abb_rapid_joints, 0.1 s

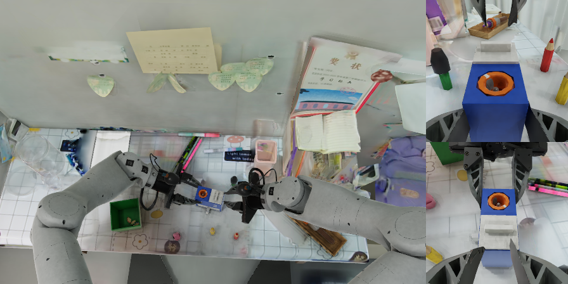R joints 9 -41 -50 -105 65 -1 16, 377 -50 114, 15 70 -70, 98 -19 2, 29. L joints 24 -59 27 -53 -67 -34 -58, 397 29 61, -18 -89 -43, -98 20 0, 44. Camera 66 -32 1227, 41 2 -91, 4 -100 -1
T_ROB_R: MoveAbsJ [9.4,-40.6,-50.0,-105.4,65.3,-0.7,16.1], vmax, fine, tool0;
T_ROB_R: g_MoveTo 29.4;
T_ROB_L: MoveAbsJ [24.3,-58.9,26.7,-52.8,-67.0,-34.3,-58.4], vmax, fine, tool0;
T_ROB_L: g_MoveTo 44.0;

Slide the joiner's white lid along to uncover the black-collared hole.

T_ROB_R: MoveAbsJ [7.7,-41.7,-49.4,-103.9,65.9,-1.8,16.2], vmax, fine, tool0;
T_ROB_R: g_MoveTo 30.1;
T_ROB_L: g_MoveTo 30.0;
